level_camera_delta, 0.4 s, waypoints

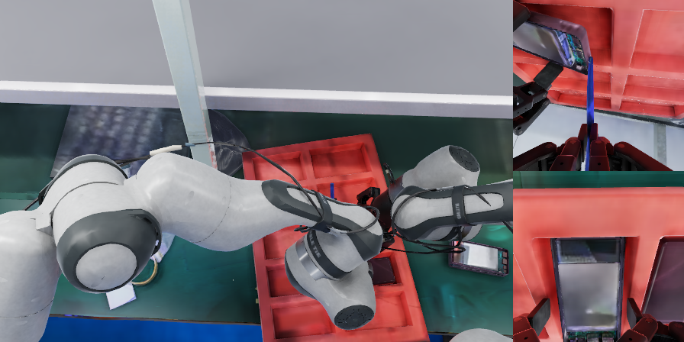R 235 1098 420, -43 90 -8, 11 -4 -99, 84. L 170 1013 454, 4 54 84, -99 16 -6, 8. Camera 1130, -1 88 47, 100 1 0

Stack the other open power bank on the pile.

R500500500499499502491 L506489497500499496492
